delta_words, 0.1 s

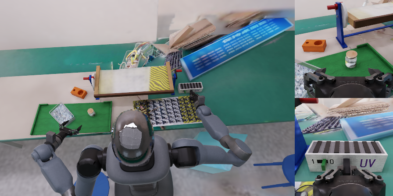R 373 1209 709, -7 51 86, 100 0 8, 16. L -518 1103 395, 24 55 80, 95 4 -32, 103. Camera 1245, 0 88 47, 100 0 0

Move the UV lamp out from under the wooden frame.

R right 3 down 3 away 7 tipaway 0 close 16
